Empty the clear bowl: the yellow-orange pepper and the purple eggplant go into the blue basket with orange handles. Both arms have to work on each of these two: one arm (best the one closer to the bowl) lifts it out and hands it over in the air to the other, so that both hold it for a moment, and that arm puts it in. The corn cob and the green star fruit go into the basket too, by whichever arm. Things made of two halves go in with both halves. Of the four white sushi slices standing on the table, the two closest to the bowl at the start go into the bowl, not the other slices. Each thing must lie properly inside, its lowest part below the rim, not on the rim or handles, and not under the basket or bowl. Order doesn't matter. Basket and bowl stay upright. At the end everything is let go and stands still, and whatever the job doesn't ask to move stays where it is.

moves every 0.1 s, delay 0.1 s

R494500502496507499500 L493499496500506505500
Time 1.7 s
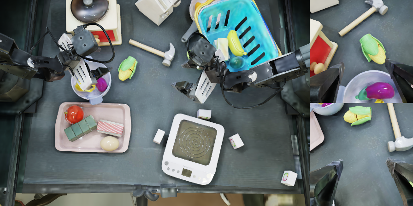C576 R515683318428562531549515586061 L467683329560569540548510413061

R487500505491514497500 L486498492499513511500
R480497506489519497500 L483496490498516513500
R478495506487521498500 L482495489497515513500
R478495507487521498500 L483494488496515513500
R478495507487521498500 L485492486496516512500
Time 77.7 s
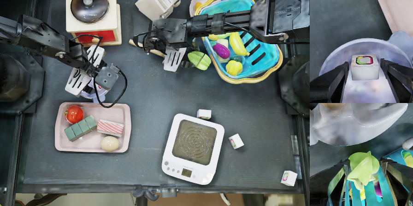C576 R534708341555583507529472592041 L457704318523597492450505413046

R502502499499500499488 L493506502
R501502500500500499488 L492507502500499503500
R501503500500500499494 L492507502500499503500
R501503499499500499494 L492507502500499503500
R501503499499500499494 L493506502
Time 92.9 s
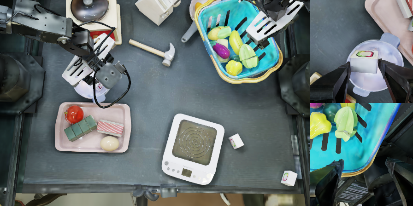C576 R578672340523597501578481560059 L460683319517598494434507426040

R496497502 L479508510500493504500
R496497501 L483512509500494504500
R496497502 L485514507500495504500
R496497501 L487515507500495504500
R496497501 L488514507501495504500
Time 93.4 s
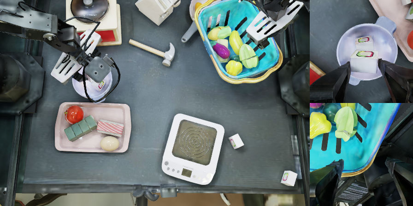C576 R578672340523597501578481560059 L454684320517598495439506421040

R496497502 L490513506500495503500
R496497502 L490513506500496503500
R496497502 L490513506500496504500
R496497501 L490513506500496504500
R496497501 L492511505501497504500
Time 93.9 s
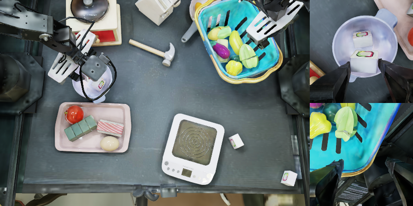C576 R577672340523597501578481560059 L451686321516599495442506419040

R497499501 L494510504501497504500
R497498502 L496509503500498503500
R497498502 L496509503500499503500
R497499501 L496508503500499503500
R497499501 L496509503500499504500
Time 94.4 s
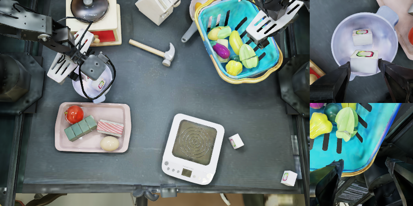C576 R577671340523597501578481560059 L450686322516599496444506417040

R498499501 L496509503500499504500
R498499501 L496509503500499504500
R497499501 L497509503500499503500
R497499501 L497509503500499503500
R497499501 L497509504501499503500
R498499501 L496508504501499504500
R497499501 L496509503500499504500
R498499501 L496509503500499504500
R497499501 L497508503500499503500
R498499501 L497508503500499503500
R498499501 L497508503500499503500
R498499501 L497508504501499503500
R497499501 L497508504501499503500
R498499501 L497509503500499504500
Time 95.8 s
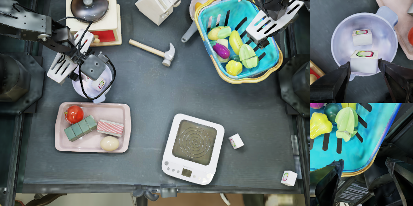C576 R577671340523597501578481560059 L450686322516599496444506417040

R498499501 L496509503500499504500
R497499501 L496509503500499504500
R497499501 L497509503500499503500
R498499501 L497509503500499503500
R497499501 L497509503500499504500
R497499501 L496509504501499504500
R497499501 L496509504501499504500
R497499501 L494523505502498501500
R498499501 L490538506503497498500
R498499501 L490535506503497499500
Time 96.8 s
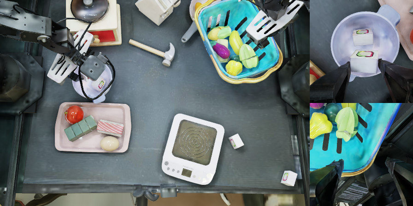C576 R577671340523597501578481560059 L449691322519598498445509417040

R498499501 L493532504
R498499501 L494532502501499503500
R498499501 L494532501500500504500
R497499501 L494529501500500504500
R498500501 L494522501500500504500
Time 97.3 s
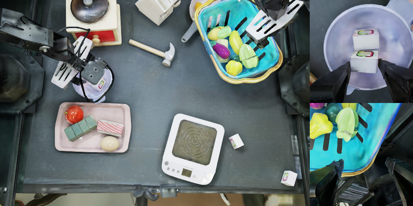C576 R577671340522597501578481560059 L449699323522598499447511416040

L493516501500500504500
L493512501500500504514
L493511501500500505511
L493510501501500504507
L493510501501500504500
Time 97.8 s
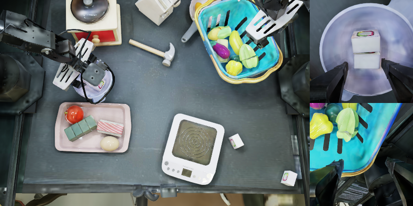C576 R577671340522597501578481560059 L449702323522598499447511416049

L494510501500500504500
L493510501500500504500
L490486501500500504500
L487462502500500504500
L486444502500500503509
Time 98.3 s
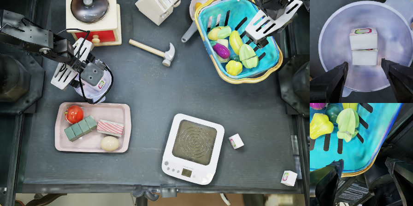C576 R576671340522597501578481560059 L447696323521598499446510417049

L485440502501499503509
L483439502501498503508
L483439502501499503500
L490462501501500503500
L496486501500500503500
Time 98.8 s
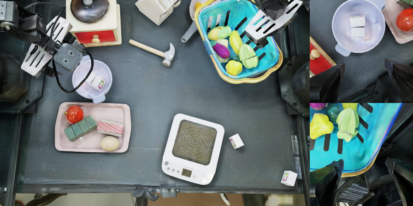C576 R576671340522597501577481560059 L440671322521598499446511416059

L501501502500499503500
L502504502500499503500
L503504502500499503500
L503504503501499503500
L503504503501499503500
L503504502
L503505502500499503500
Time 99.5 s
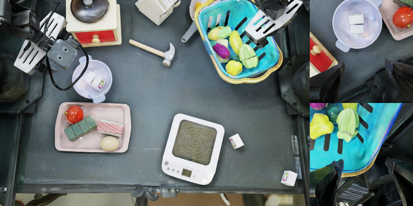C576 R576671340522597501577481560059 L439668322520598499446510416059

L503505502
L503505502
L503505502
L503505502
L503505502
L503504502
L503503502
L503503502
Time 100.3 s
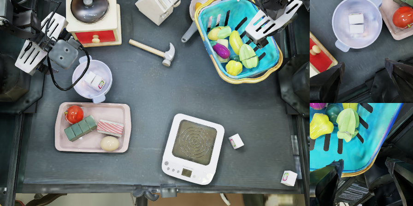C576 R576671340522597501577481560059 L439668322520598499446510416059

L502503502
L502503502
L502503502
L503503502
L502503502
L502503502
L502503502
L502503502
L502503502
L501503502
L501502502
L501502502
L501502502
L501502502
L502502502
L501502501
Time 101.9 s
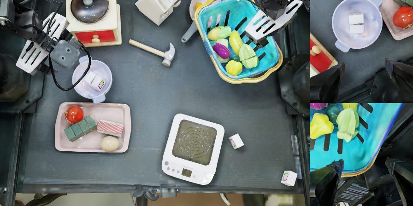C576 R576671340522597501577481560059 L440669322518598499446509416059

hold
hold
hold
hold
hold
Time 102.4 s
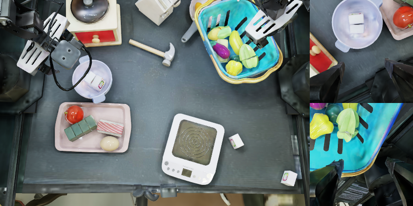C576 R576671340522597501577481560059 L440669322518598499446509416059

done
